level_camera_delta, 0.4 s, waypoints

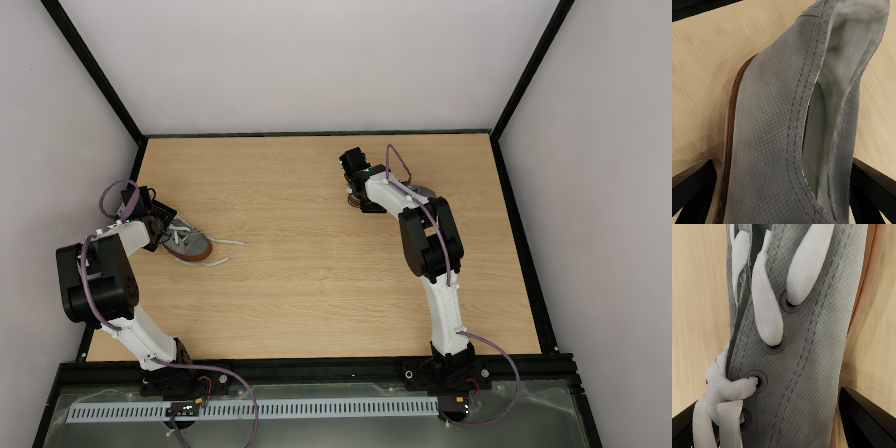R 122 936 636, 32 83 47, -4 50 -86, 67. L -508 944 539, -30 80 52, 47 -35 81, 77. Camera 978, 0 87 50, 100 1 0

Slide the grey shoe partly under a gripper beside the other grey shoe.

R508477491499497499459 L512473499499500500459
